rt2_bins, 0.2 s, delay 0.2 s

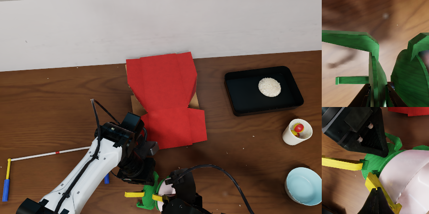R 171 -10 191, 51 46 -73, 23 -89 -40, 0. L 234 30 117, -31 -41 -86, -26 -83 49, 14. Camera 69 3 896, 47 -3 -88, -8 -100 -1

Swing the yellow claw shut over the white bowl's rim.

0 120 128 146 133 126 128 255 128 128 129 127 129 129 255
